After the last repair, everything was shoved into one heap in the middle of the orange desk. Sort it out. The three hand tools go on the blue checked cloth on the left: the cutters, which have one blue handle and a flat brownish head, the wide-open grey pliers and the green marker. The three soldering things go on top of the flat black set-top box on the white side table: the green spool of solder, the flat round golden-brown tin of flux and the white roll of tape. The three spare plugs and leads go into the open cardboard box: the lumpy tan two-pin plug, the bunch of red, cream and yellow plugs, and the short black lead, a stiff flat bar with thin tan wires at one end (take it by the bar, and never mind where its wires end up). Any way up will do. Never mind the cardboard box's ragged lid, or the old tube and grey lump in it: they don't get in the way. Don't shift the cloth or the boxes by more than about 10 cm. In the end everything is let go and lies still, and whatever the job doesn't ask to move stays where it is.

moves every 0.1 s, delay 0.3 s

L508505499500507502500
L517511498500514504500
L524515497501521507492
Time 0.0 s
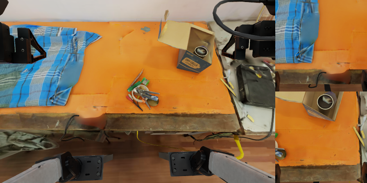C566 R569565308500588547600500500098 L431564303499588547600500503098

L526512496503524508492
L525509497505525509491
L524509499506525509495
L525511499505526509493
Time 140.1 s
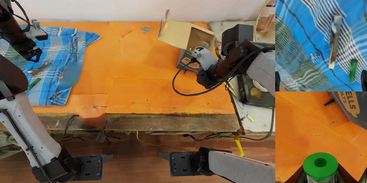C566 R570615316504594533584479549033 L380614347468594507574530440098

R541497515516517504490
R541496517517517504490
R542497517517517504490
R542500518516517504490
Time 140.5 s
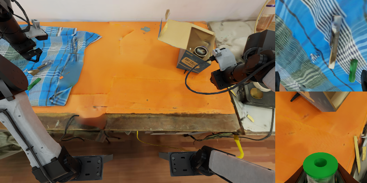C566 R585614317510589544594476526033 L380614347468594507574530440098

R543501519516517504490
R543504521516517504490
R544503522516518503490
R545502524517518503490
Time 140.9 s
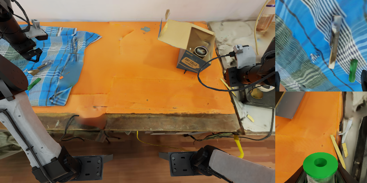C566 R599612320518583553597477504033 L380614347468594507574530440098

R546500526517518502490
R548497527518519502490
R550493530519519501490
R552489532520520499490
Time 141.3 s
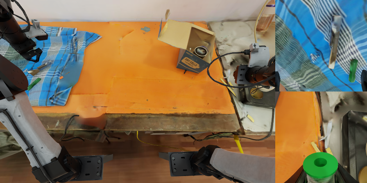C566 R609614323524579556597480486033 L380614347468594507574530440098

R554488532520520499490
R554490531519520499490
R554491530519521499490
R553495529519522498490
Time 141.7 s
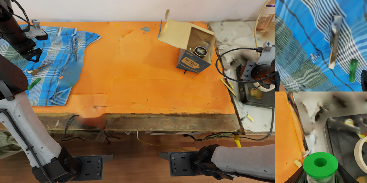C566 R623615329533573560592488464033 L380614347468594507574530440098

R551499528518522498490
R545508523515517498490
R538512518512512497490
R530513513510508496490
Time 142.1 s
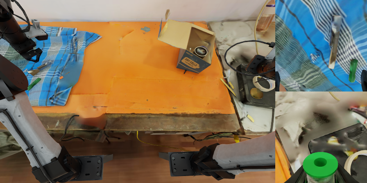C566 R635616337543567561584496446033 L380614347468594507574530440098

R523506510509506495490
R519503509508504495490
R516503507507503495490
R515507506506503495490
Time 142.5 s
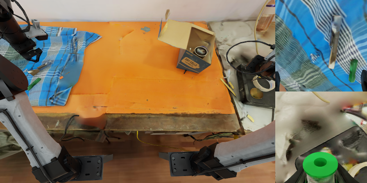C566 R641623340547565560579500439033 L380614347468594507574530440098

R513511504505502496490
R512512502504502496490
R511513501504502497490
R510514500503502497490
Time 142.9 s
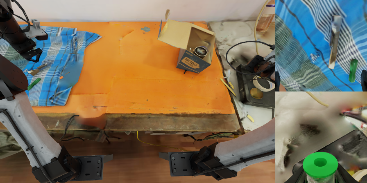C566 R642624342549562562578500438033 L380614347468594507574530440098

R509516499503502498490
R508515498502502498490
R507512498502502498490
R507510498503502498490
